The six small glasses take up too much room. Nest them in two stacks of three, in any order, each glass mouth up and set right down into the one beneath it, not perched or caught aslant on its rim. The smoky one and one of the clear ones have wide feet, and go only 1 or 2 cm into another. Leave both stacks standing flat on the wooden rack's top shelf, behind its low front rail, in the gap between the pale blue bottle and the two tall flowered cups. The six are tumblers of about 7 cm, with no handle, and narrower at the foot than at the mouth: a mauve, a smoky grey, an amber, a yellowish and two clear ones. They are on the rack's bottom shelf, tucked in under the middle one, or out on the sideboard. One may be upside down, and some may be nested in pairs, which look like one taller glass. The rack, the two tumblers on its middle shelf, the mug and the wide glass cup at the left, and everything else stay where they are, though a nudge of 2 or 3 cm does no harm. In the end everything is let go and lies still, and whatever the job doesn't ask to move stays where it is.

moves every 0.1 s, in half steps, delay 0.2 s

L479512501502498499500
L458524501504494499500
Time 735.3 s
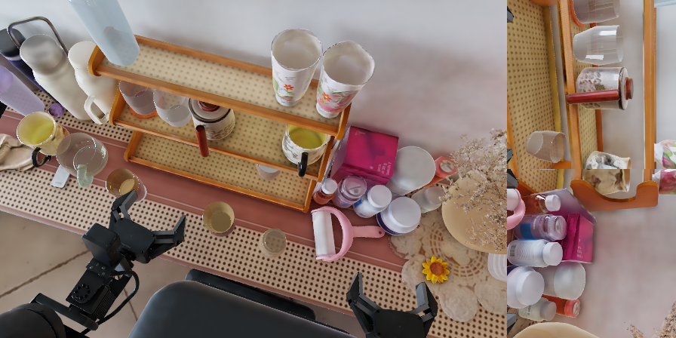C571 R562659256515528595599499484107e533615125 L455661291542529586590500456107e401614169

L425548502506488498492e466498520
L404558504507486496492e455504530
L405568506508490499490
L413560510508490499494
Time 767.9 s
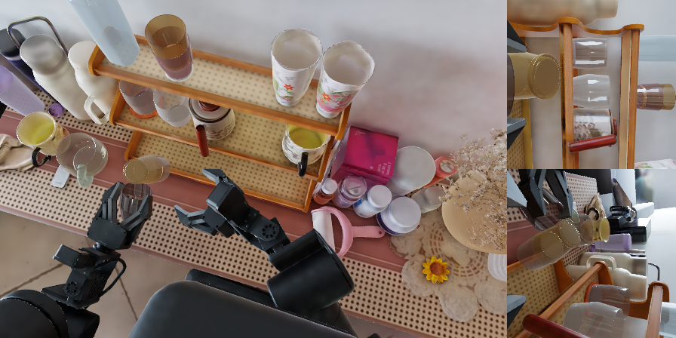C571 R462661295422536551555501584082e550657198 L435673298541488590591500459065e394633190

R429514540501490497500
R446512527501494497500e488480559
R473510513e506486538
R492502507
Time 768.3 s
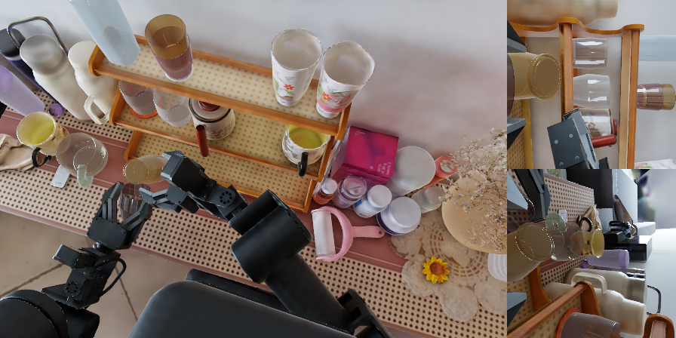C571 R444663304418537543547500588078e543654216 L435673298541488590591500459065e394633190

hold
hold
hold
hold
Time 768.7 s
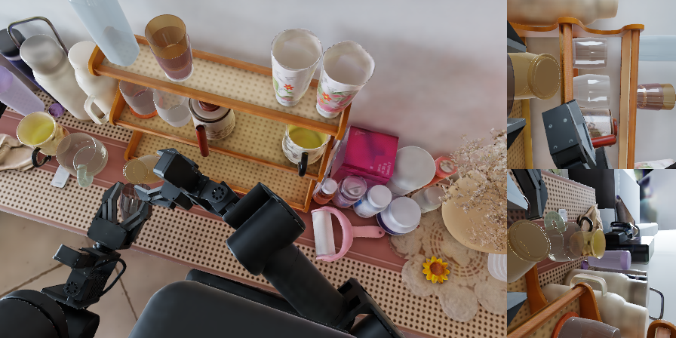C571 R442664305418538543546499589078e544652220 L435673298541488590591500459065e394633190

R489502504
R478506509
R472510511
R473514513
R475516513
R477518512
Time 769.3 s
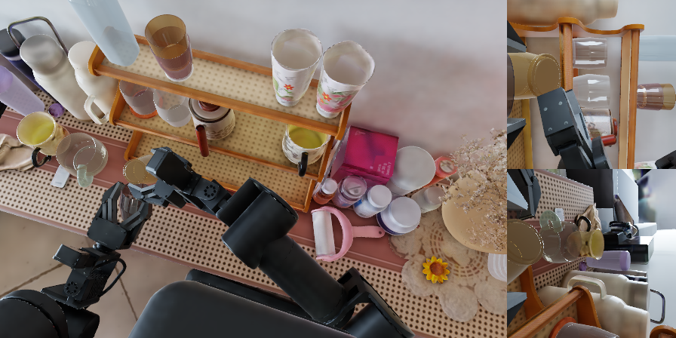C571 R438665307418537543546500589078e545650225 L435673298541488590591500459065e394633190

R478518511
R480520511
R491512511
R502504512505496496500
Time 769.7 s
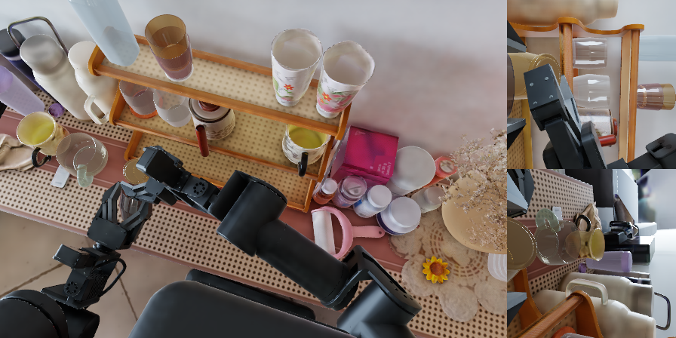C571 R433669309418537543546501589078e547645234 L435673298541488590591500459065e394633190

R503494509508496499500
R503494508508496499500
R504496507511496501495
R504496507513496500495e515488512
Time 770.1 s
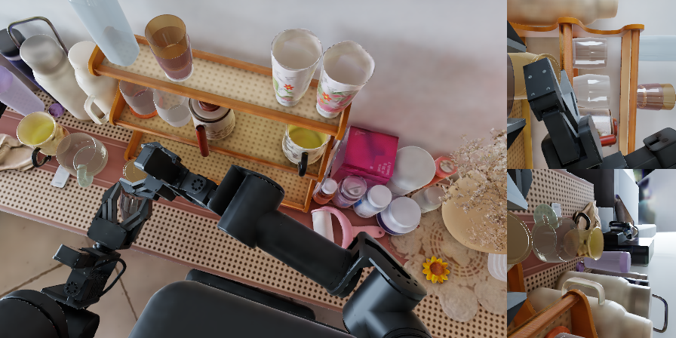C571 R432669311417536542544497590078e549641239 L435673298541488590591500459065e394633190

R506498504513496500492e515488514
R508496510515498499495
R507500508515498501494
R506502504513498502500
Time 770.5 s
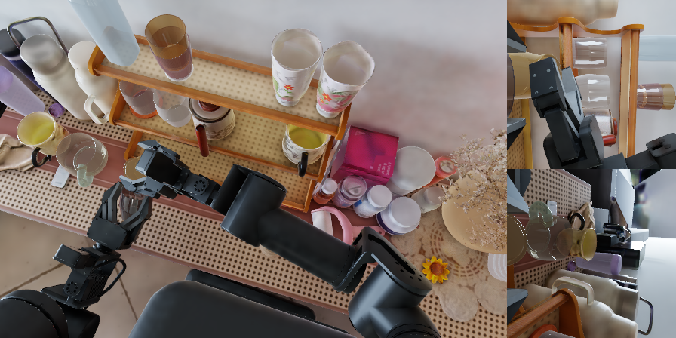C571 R432667311415532543542491590073e550640241 L435673298541488590591500459065e394633190

R505506503508498499495
R505504503506498500500
R505504503504500501472
R504504501500500500473
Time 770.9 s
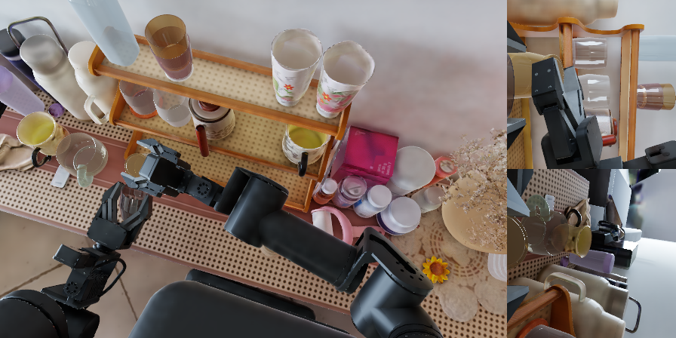C571 R432666313414526544541482590067e551640241 L435673298541488590591500459065e394633190

R503506501499500498481e504494505
R503506501499500498490
R504506501499500498490
R504504501499500498490
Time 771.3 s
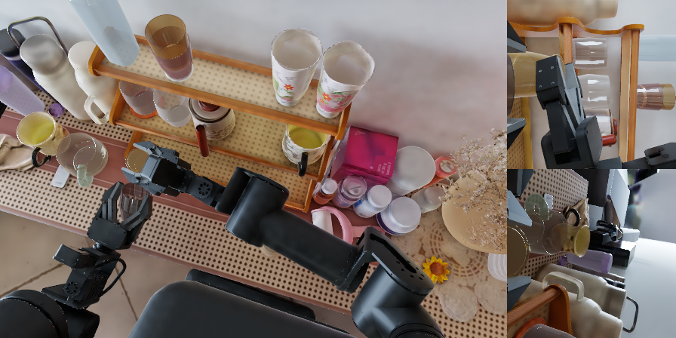C571 R432666313414525544541482590050e551639241 L435673298541488590591500459065e394633190

R504504501
R503504501
R503504501
R503504501
R503504501
R502504499
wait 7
R500500500 L489502497505500496490
L477504495511500494490
R500498500 L469512496515500493490
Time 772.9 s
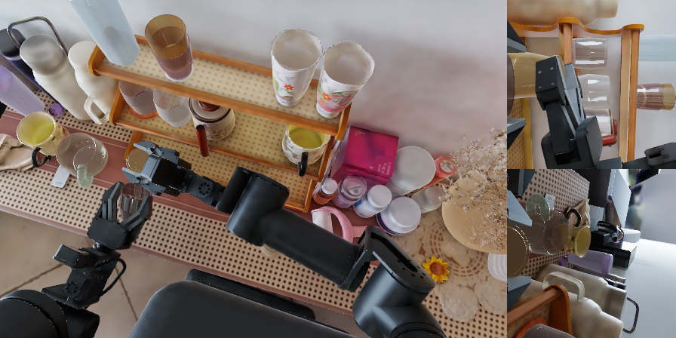C571 R433666313414526544540481590050e552639241 L434673298541488590591500459065e394634190

R500496500 L469516496516500492490
R500494500 L472526497515500493490
R499492498 L474530498515500493490e518542555
R499492498 L478528499513500496490
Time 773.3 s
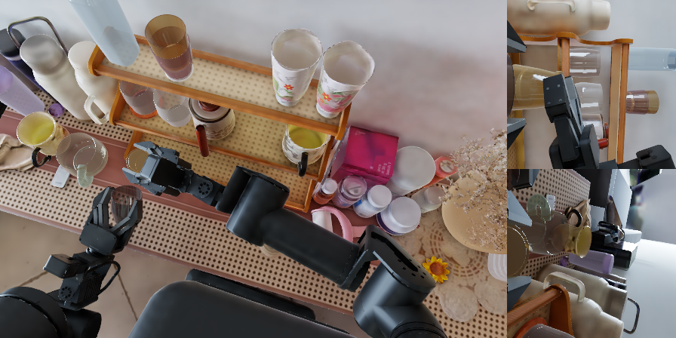C571 R433666313414526544540481590050e552639242 L429674296541478589591500458065e396638194

R498492501 L486524503509502497490
R498492501 L495514504
R496492501 L504504505e513510506
R496492501 L503500503
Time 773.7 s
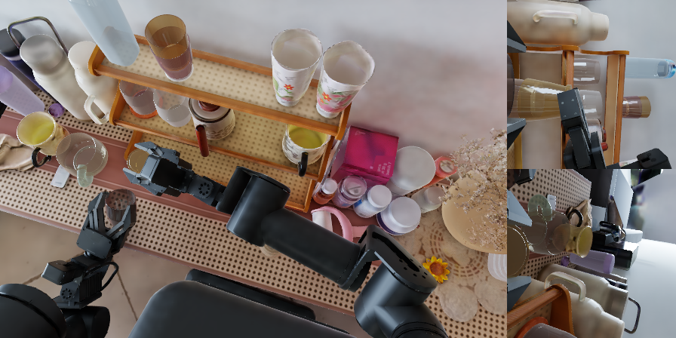C571 R433666312414527544540481590050e552639242 L423680295540469586591500458065e400645204

R498492501
R498492501
R497492499
R497494499
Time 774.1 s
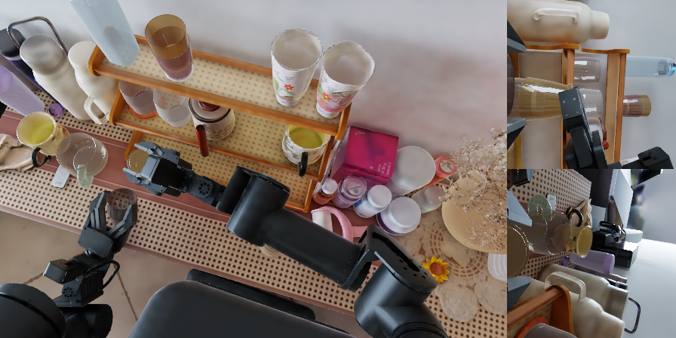C571 R433666313414527544540481590050e552638242 L424680295540468586591500458065e401646205

R497494499
R497494499e503494508
R497494499e503494508
R497498499
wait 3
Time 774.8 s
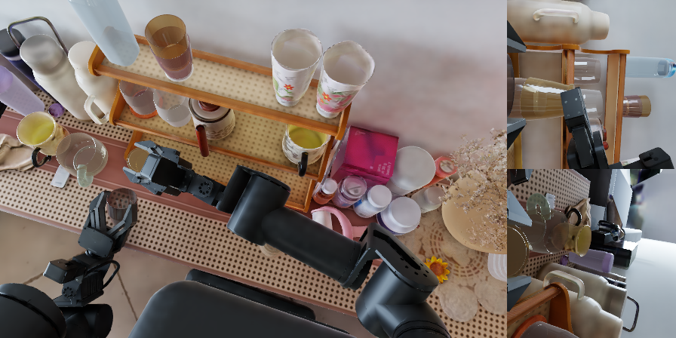C571 R433665313414526544540481590050e553638242 L424680295540468586591500458065e401646205

hold
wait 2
R501496489 L500500500500500500514
R502494480499502503490 L500500500500500500507
R508496468496504501490 L500498500502500499512
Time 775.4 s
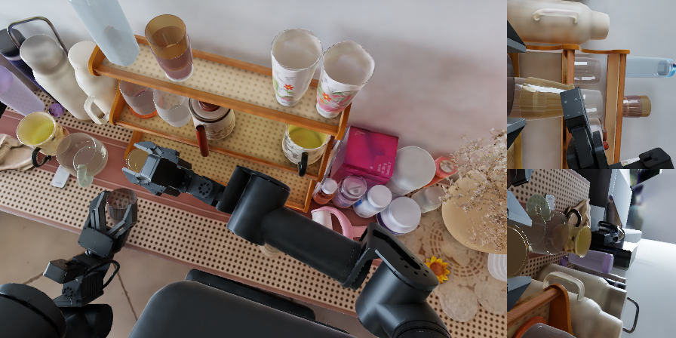C571 R433665312414526544540481590050e553638242 L424681295540468586591500458065e401646205

R516502459492508501490 L500498500502500499506
R523504454489512504490 L499504496495500504513e504494480
R530506456487514504490 L497508492489500506510e498484467
R539512464485516505490 L489508485482498508512
